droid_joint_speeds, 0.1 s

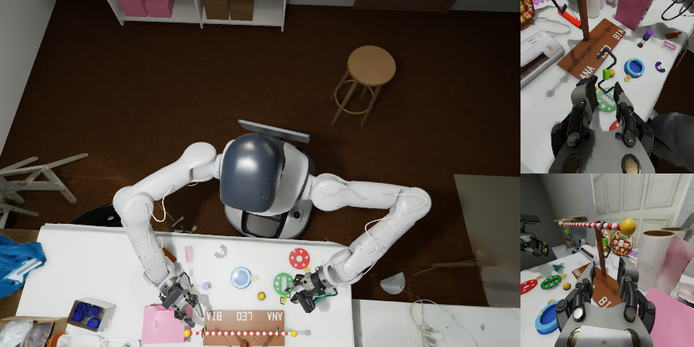R joints -144 59 109 -89 11 -25 -65, 545 -98 205, 49 85 20, 87 -48 -6, 41. L joints 26 10 -26 -134 -7 -9 -22, 376 205 164, 57 -63 -52, -67 -73 16, 26. Camera 328 77 1340, -31 -8 -95, -25 97 0

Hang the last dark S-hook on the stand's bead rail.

[0.00, 0.00, 0.00, 0.00, 0.00, 0.00, 0.00, 0.66, 0.01, -0.34, 0.01, 0.07, -0.02, 0.30, 0.31, 1.00]
